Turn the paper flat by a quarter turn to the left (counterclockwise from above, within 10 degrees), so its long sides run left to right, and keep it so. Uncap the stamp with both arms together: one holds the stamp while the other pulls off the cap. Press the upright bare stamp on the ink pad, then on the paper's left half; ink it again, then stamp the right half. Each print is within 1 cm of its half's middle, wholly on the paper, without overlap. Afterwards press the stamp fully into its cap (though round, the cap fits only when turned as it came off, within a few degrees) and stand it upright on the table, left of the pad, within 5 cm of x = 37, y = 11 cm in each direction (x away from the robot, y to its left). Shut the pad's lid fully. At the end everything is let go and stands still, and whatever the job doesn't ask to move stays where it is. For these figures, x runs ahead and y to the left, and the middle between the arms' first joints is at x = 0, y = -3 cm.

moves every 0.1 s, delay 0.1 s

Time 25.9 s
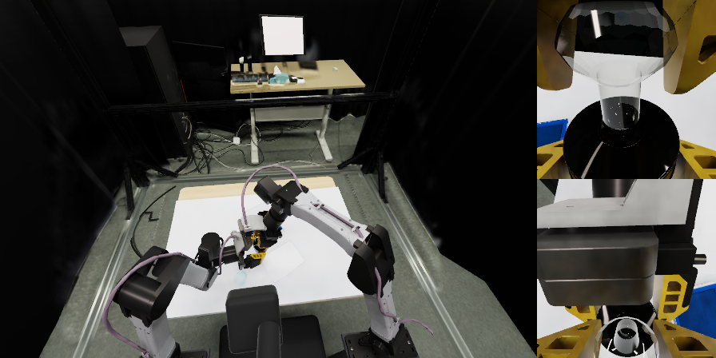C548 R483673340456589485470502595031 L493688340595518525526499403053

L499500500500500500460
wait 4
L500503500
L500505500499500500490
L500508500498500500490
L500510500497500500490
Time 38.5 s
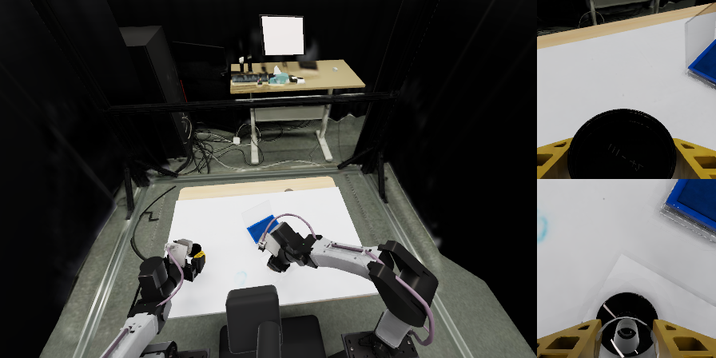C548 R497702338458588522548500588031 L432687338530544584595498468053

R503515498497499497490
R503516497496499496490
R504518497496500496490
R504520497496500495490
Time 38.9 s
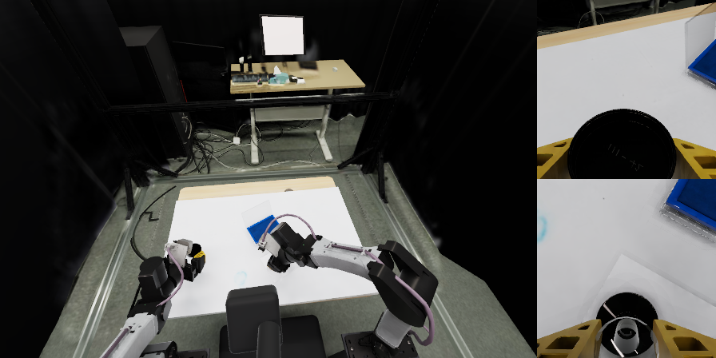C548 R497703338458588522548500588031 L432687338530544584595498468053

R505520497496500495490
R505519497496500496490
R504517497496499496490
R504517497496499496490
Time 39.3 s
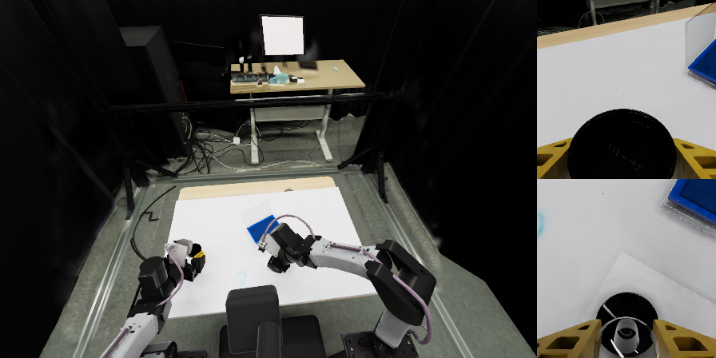C548 R497704338459589521548501588031 L432687338530544584595498468053

R504516497496500496490
R504516497496500496490
R504516497496500496490
R504516497497499496490
R504515498497499496490
R502501499498500498490
R501487500500500500490
R499470506
R496453512
R488451535503499503490
R478451559506499507490
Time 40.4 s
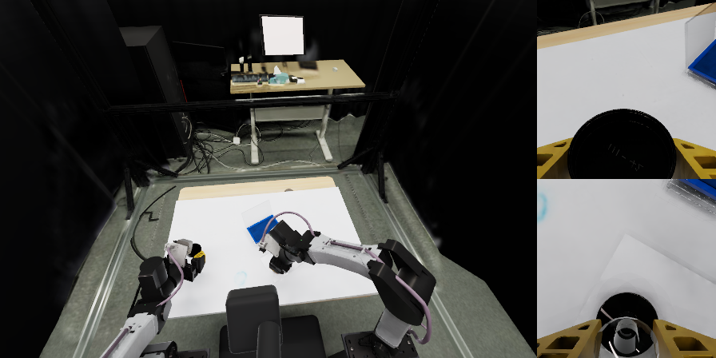C548 R497695342463591518548502588031 L432687338530544584595498468053

R477464572506499506490
R482482567502498503490
R483492561501496502490
R482492560502496503490
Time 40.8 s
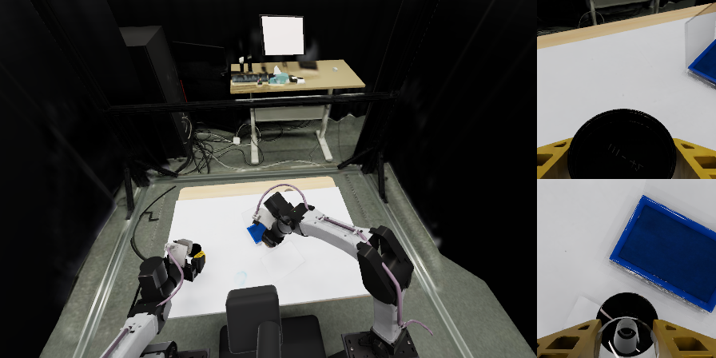C548 R492691361463591520550501587031 L432687338530544584595498468053

R484501550503496504490
R487511539502496503490
R492517523501496502490
R493516514501497503490
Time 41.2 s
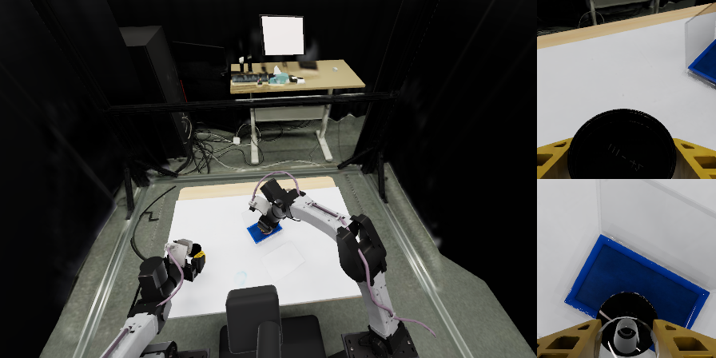C548 R488697373463591520549501587031 L432687338530544584595498468053

R495505509502497503490
R497498506502498503490
R499499504501498502490
R499499503
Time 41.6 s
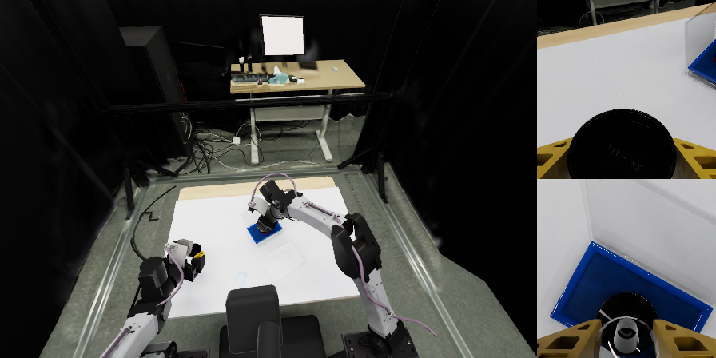C548 R487698375461590521548501587031 L432687338530544584595498468053

R500500502
R500500502
R501500502
hold
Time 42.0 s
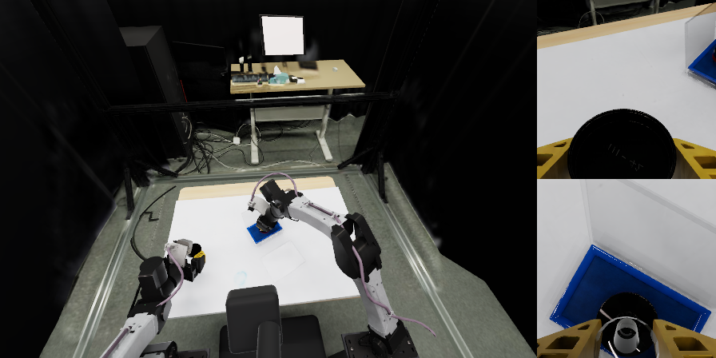C548 R487698375460589521547501588031 L432687338530544584595498468053

hold
hold
R499503499
R499506499
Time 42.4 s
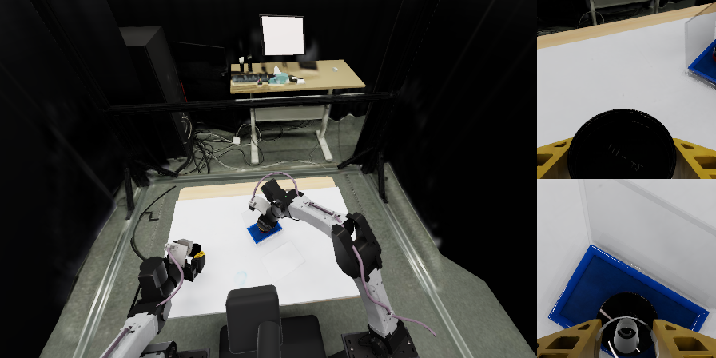C548 R487698376459589521547501588031 L432687338530544584595498468053

R500508499
R501510498
R501511497
R501511497498500499490
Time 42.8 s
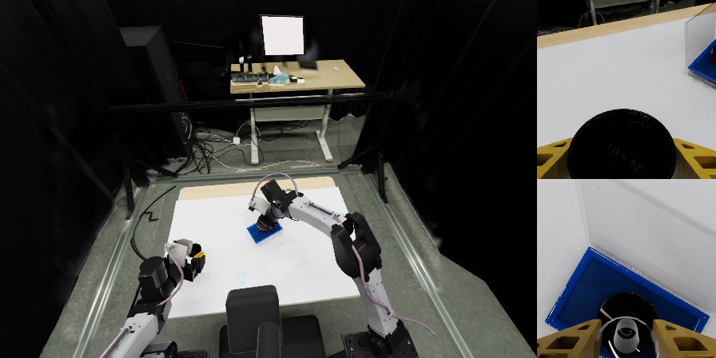C548 R487699376459588521547501588031 L432687338530544584595498468053

R502511497497500498490
R502512497497500497490
R503513496496500497490
R503515495496500496490
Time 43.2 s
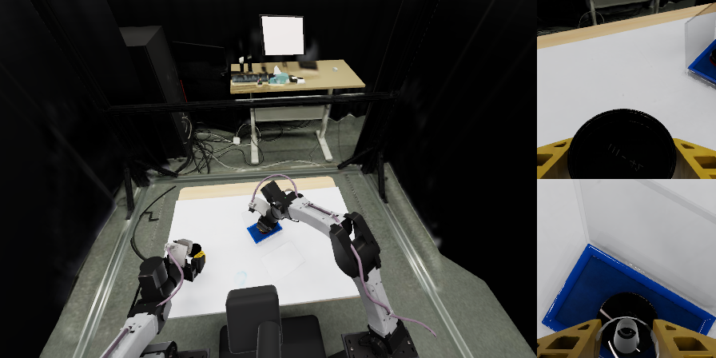C548 R487700376459589520546501589031 L432687338530544584595498468053

R504516495496500496490
R504519495495500496490
R505521494494500495490
R505524493494500495490
R505525493494501495490
R506525492494501494490
R506525492494501494490
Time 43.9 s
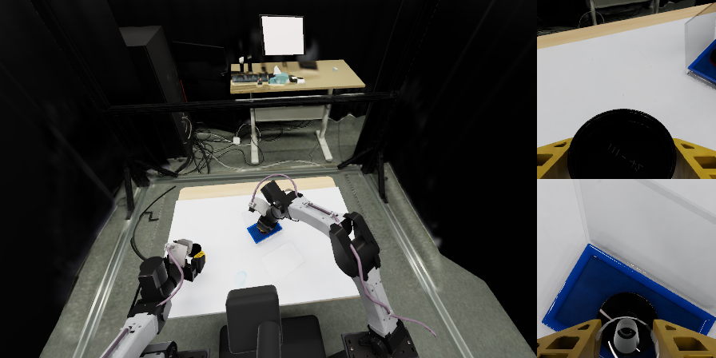C548 R487700376459589520546502589031 L432687338530544584595498468053

R505525493494501495490
R505525493494501495490
R506525492494501494490
R506525492494501494490
R505525493494501495490
R505524493494501495490
R503512496497501497490
R501499499500501499490
R501483498
R501466499500501500490
R511461486
R520459476505501503490
R534466460505501503490
